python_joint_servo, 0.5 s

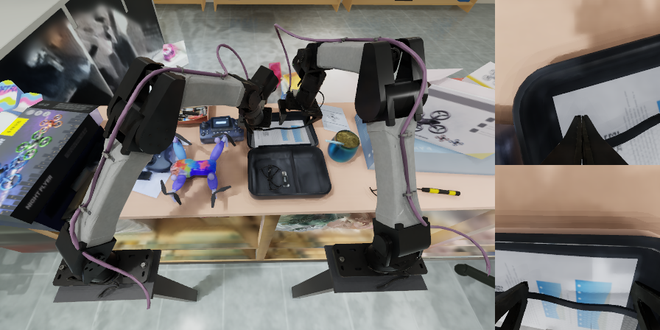R joints 12 139 114 -65 -9 10, 450 -184 23, -3 16 -99, 3 -99 -16, 89. L joints -42 140 110 -32 -7 -29, 441 -60 19, 42 -22 -88, -22 -97 13, 0. Camera -87 -1 558, 56 -2 -83, -3 -100 1
right.servo_j([0.218, 2.421, 1.985, -1.131, -0.161, 0.181])
right.gripper.move(0.089)
left.servo_j([-0.738, 2.450, 1.915, -0.559, -0.122, -0.511])
left.gripper.move(0.000)

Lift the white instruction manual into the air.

right.servo_j([0.104, 2.393, 1.915, -1.082, -0.657, 0.062])
right.gripper.move(0.090)
left.servo_j([-0.736, 2.455, 1.910, -0.583, -0.115, -0.509])
